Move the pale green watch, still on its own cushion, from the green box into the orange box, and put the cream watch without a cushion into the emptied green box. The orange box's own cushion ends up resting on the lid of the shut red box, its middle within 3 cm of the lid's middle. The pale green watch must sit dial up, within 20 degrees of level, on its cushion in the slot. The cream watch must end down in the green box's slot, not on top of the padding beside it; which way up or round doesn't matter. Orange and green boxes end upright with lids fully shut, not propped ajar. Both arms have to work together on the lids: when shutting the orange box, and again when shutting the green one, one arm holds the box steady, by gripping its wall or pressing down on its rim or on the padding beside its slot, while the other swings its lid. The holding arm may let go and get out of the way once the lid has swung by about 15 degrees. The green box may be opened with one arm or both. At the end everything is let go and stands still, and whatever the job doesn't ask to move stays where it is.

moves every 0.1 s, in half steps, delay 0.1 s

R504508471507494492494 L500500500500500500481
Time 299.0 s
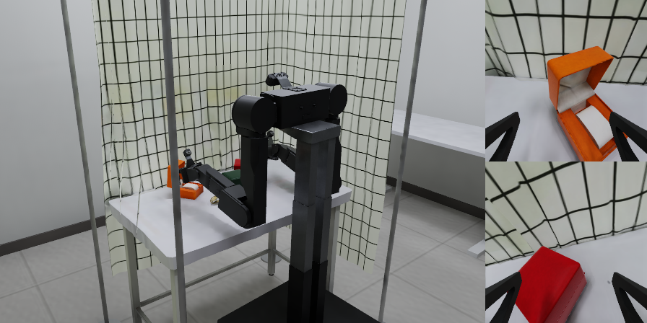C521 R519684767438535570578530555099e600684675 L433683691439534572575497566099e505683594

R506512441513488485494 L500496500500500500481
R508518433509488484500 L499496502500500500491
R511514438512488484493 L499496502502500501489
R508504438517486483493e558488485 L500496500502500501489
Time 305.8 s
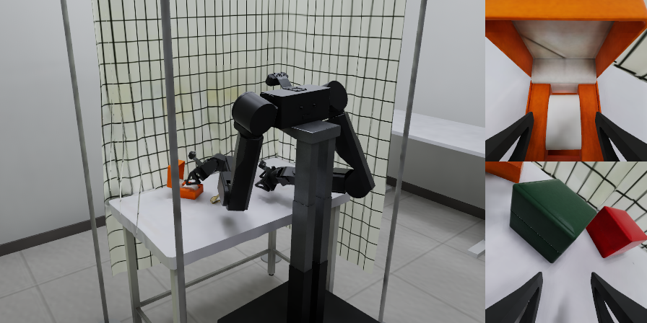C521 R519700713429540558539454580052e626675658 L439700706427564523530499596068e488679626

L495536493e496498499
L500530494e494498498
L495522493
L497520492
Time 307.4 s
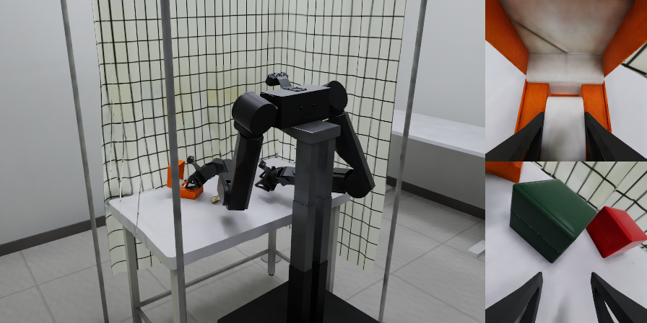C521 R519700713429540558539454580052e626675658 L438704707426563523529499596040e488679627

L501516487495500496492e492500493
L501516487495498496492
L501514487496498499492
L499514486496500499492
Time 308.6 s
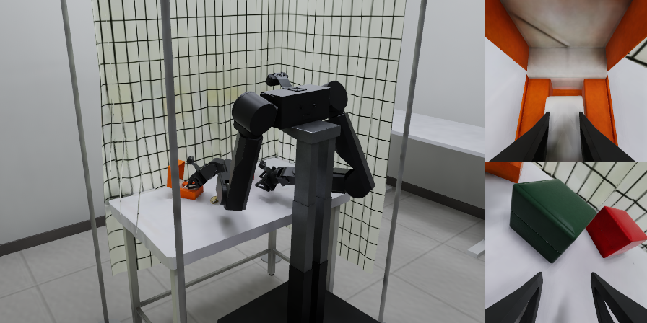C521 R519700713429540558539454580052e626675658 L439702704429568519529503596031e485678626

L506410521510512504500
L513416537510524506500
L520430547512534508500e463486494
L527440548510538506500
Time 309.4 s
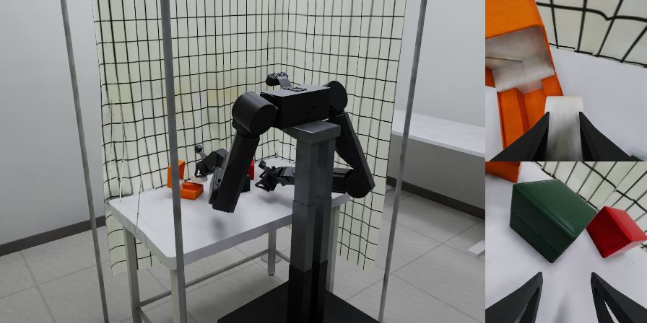C521 R519700713429540558539454580052e626675658 L451693716446570547566501575031e476675621

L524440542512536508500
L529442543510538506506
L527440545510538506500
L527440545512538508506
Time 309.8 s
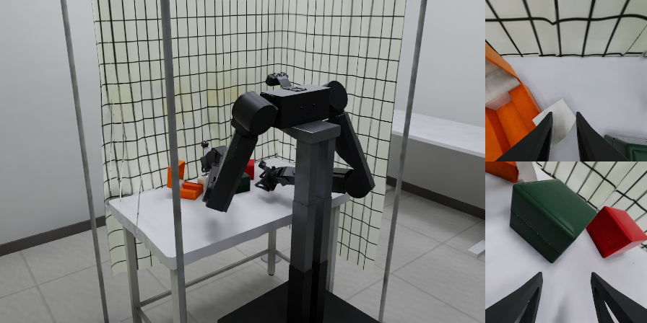C521 R519700713429540558539454580052e626675658 L459688724463569562585499552024e471673621

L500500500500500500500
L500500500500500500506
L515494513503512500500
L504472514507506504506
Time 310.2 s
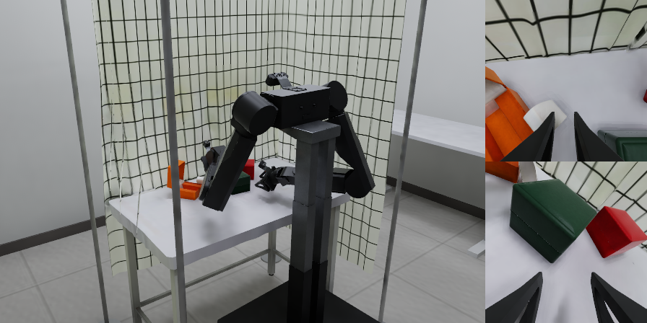C521 R519700713429540558539454580052e626675658 L461691724466571562587498550019e469672620

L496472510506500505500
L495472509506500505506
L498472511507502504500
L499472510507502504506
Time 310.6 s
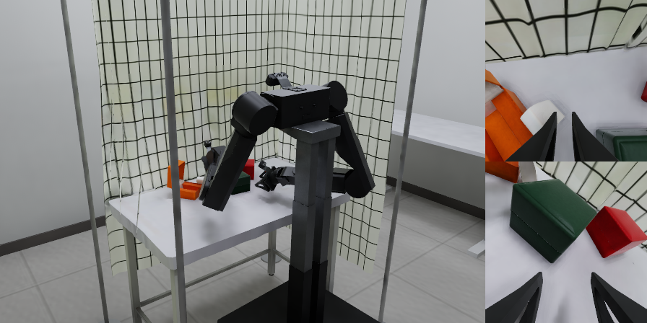C521 R519700713429540558539454580052e626675658 L460690724465570562587499550014e469672621

L498474509507502504500
L499480507506502502506
L500490503
L499494502502500501506
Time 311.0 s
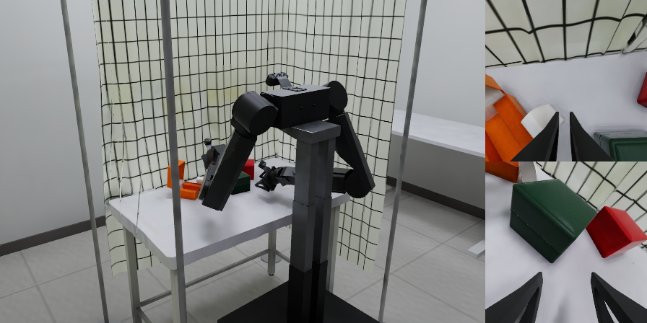C521 R519700713429540558539454580052e626675658 L460688725465569564587498549010e469672621

hold
L498498499500500500506
hold
L498500499500500500506
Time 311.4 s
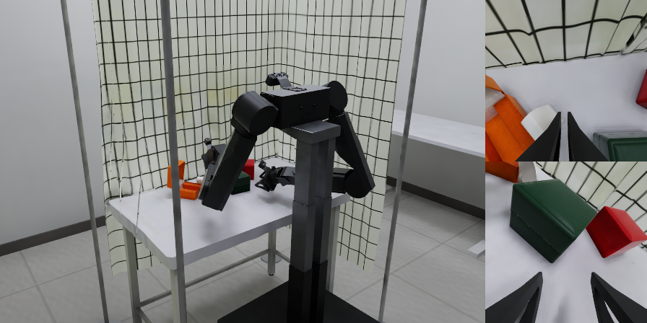C521 R519700713429540558539454580052e626675658 L460687725465568564587498549006e468672621

hold
L498500499500500500506
hold
L500500500500500500506
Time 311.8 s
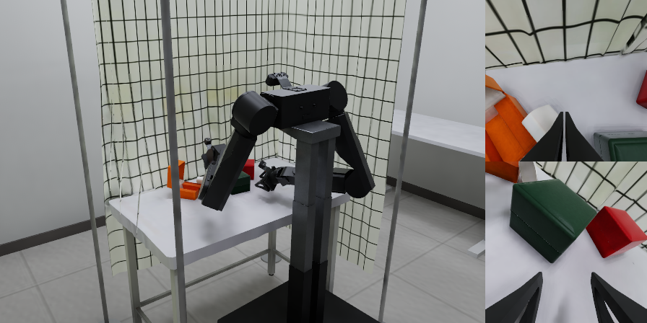C521 R519700713429540558539454580052e626675658 L460687725465568564587498549000e468671621

hold
L500500500500500500506
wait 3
L496498499493512496514
L493496496487526494510
L475486492486528498515
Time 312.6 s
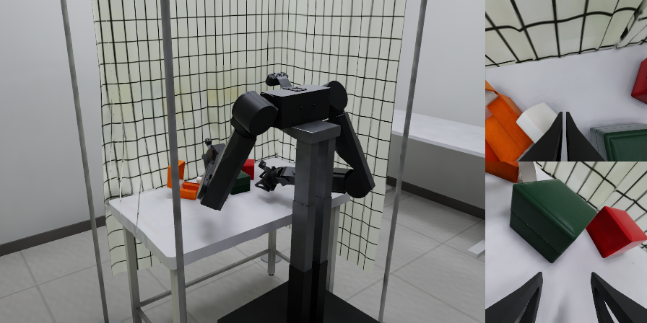C521 R519700713429540558539454580052e626675658 L461688725477574563593498537011e463668620

L477488490483526498509
L480490496486526498516
L481494497484528497511
L474502490482526500516
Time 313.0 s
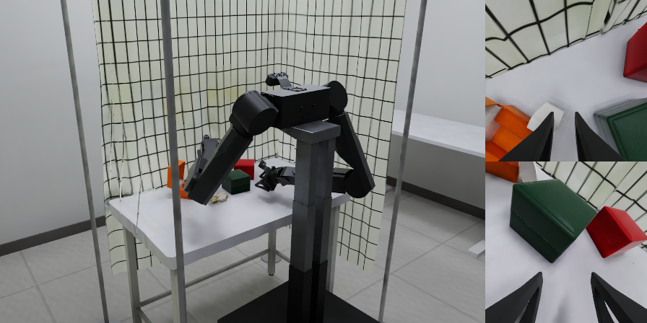C521 R519700713429540558539454580052e626675658 L460685724492580560599498516027e454661619

L471502491480524501511
L477506490480526501516
L480510493480528501511
L478522492479524503516
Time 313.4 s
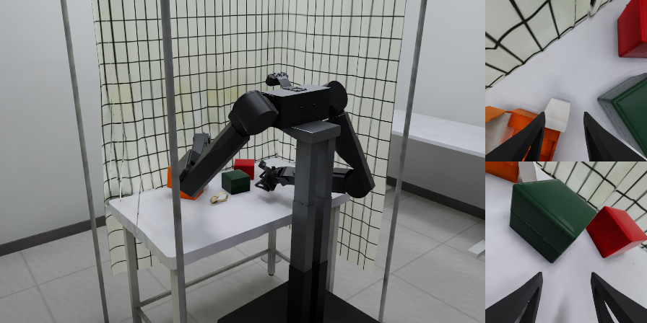C521 R519700713429540558539454580052e626675658 L457683723504587549600500492049e446653621

L477528493482518503511
L485528493486514501506e477466512
L485528493487512502511e478468510
L481524491486512504511
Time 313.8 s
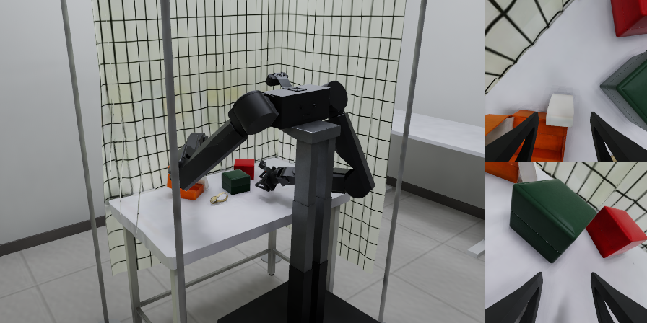C521 R519700713429540558539454580052e626675658 L455686722508591542598501480061e442647623

L487524494489512501506
L490526494489512501500
L491520495492506501500
L491512498e492486506
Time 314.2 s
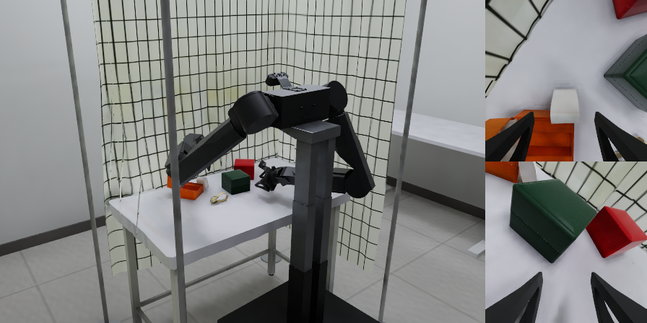C521 R519700713429540558539454580052e626675658 L453689721510593536596500471066e440644625

L498508499e493490505
L494508498
L494506498
L496508499
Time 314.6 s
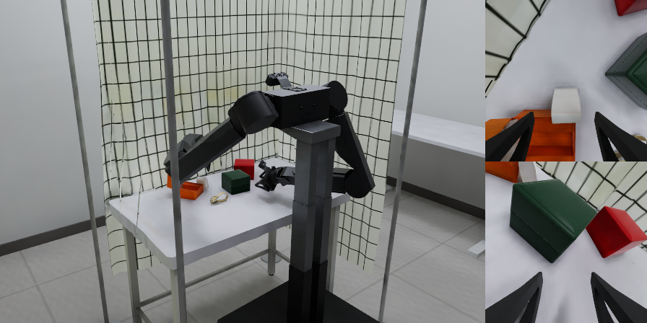C521 R519700713429540558539454580052e626675658 L453689721511593535596500471066e439642626

L497506497
L498504499
hold
hold
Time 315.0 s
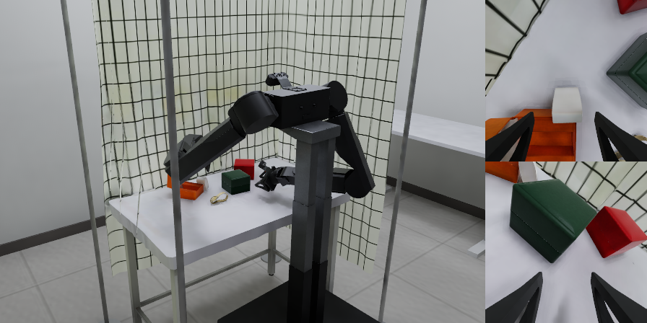C521 R519700713429540558539454580052e626675658 L453690721511593534596500472066e438642626

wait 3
L500484503
L498466506
L500468500505498507500
L507480492508498509500
L513492485506502505500e492492482
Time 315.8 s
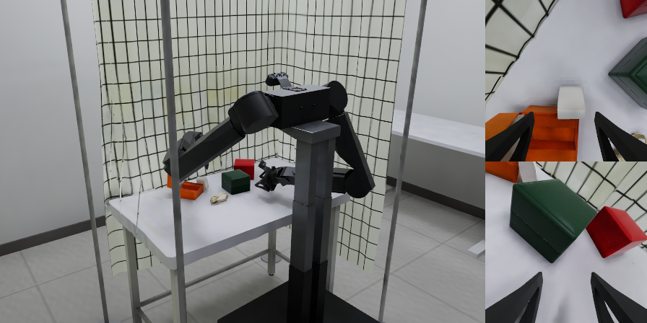C521 R519700713429540558539454580052e626675658 L452685721506593536596504474066e438641625

L516504482503502503500e492494482
L511506481500502506500
L513500488505502507500
L517502486505502507500
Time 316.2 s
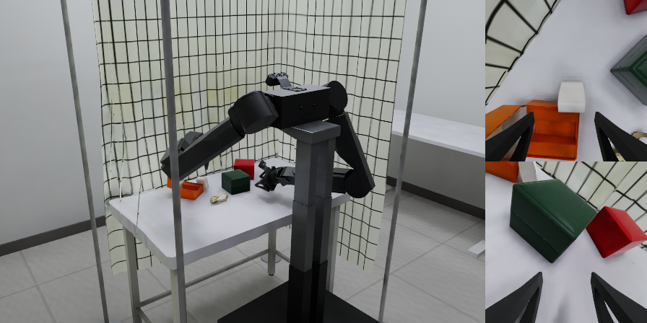C521 R519700713429540558539454580052e626675658 L451685719502592539597508475066e437640622

L516508485
L515506489
L511502496
L511502496
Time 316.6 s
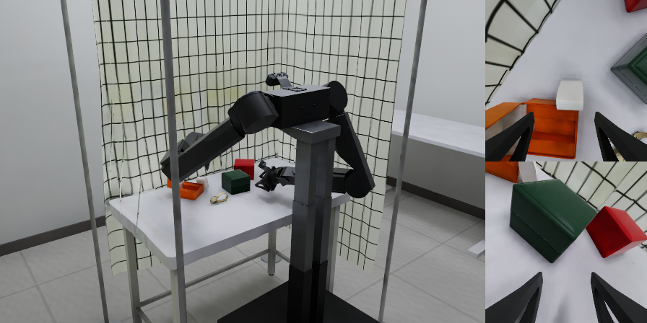C521 R519700713429540558539454580052e626675658 L452686717501592539596510475066e437641621

L508504497
L508504497
L508504497
L505502497
hold
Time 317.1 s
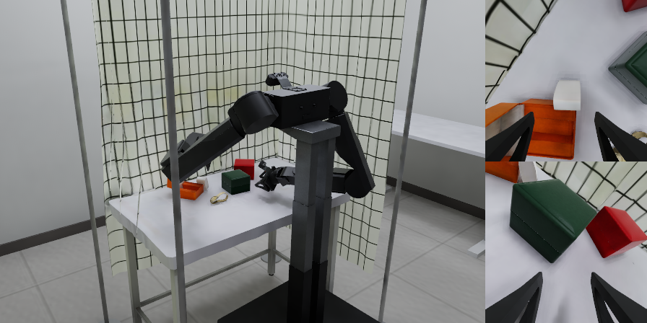C521 R519700713429540558539454580052e626675658 L454686717501592539596509475066e437641621

hold
hold
L502524504497500500500
L506546508494500500500
L511566509490500499500
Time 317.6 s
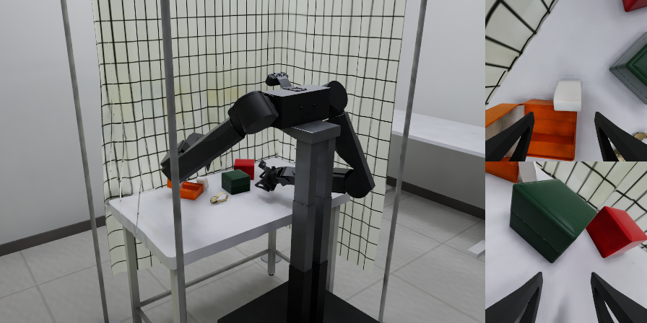C521 R519700713429540558539454580052e626675658 L452689716499592538596511475066e438642621

L521570516491502498500
L523562523495502496500
L516558522495500496500
L510550519
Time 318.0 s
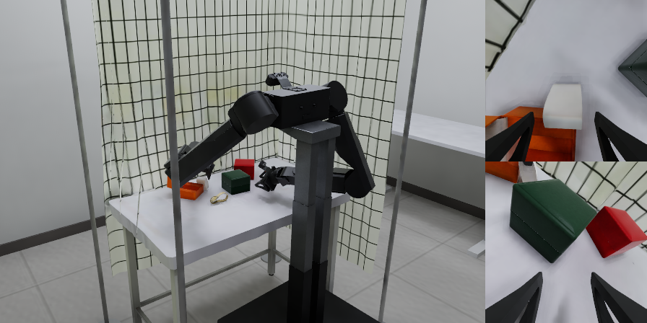C521 R519700713429540558539454580052e626675658 L454701719500594535596510474066e440644625

L511544520
L514534517
L514528515
L514518512
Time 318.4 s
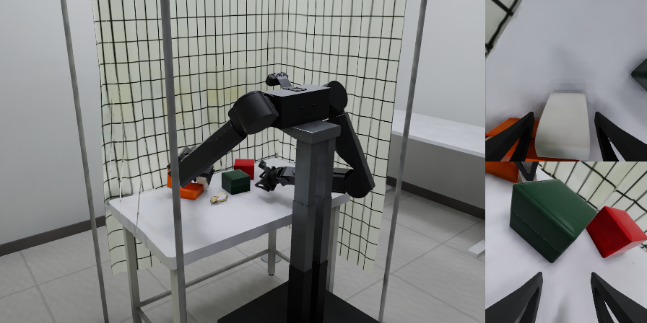C521 R519700713429540558539454580052e626675658 L453707721500594535596509475066e441646627

L515510510
L515506510498502499495
L515506510498502499495
L516504512501502498492
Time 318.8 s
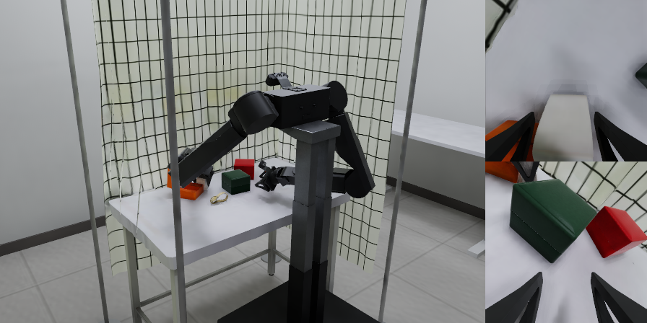C521 R519700713429540558539454580052e626675658 L453708721500594534596509475062e442646628

L515502513501502498492
L512502508500502497492
L506502502498500499492
L499500502500500500492
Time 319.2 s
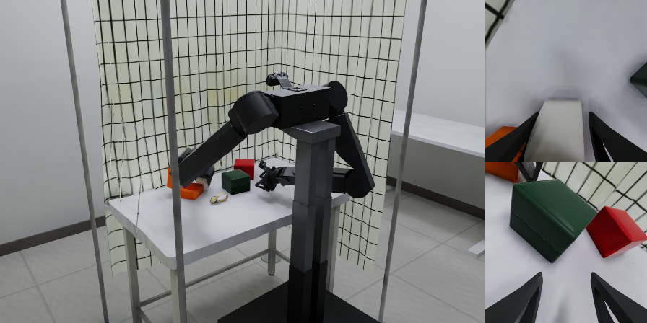C521 R519700713429540558539454580052e626675658 L455708722501594534596509474050e443647629

L500500503500500500492
L500500500500500500492
L503498503500500500492
L502498501500500500492
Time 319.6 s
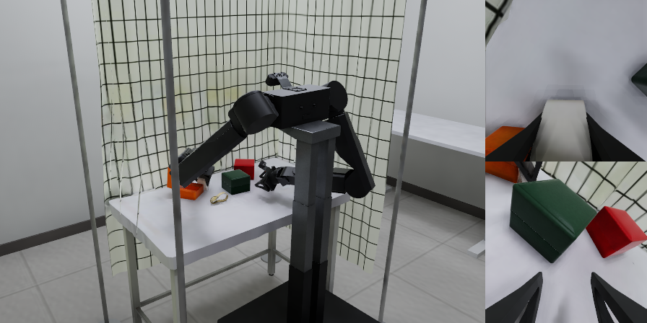C521 R519700713429540558539454580052e626675658 L455708722501594534596509474037e443647629

L503498503501500498492
L502498501500500500492
L500498500500500500492
L502498501500500500495
